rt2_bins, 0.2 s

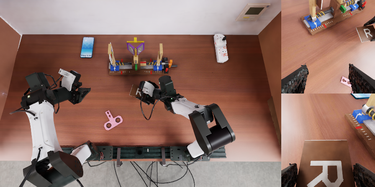R 318 8 87, 29 81 -50, 95 -29 8, 65. L 293 267 220, 53 -52 -66, -56 -81 19, 51. Camera 38 5 903, 31 0 -95, 0 -100 0

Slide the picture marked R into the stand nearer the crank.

0 123 129 138 132 116 140 186 125 115 130 122 138 119 105
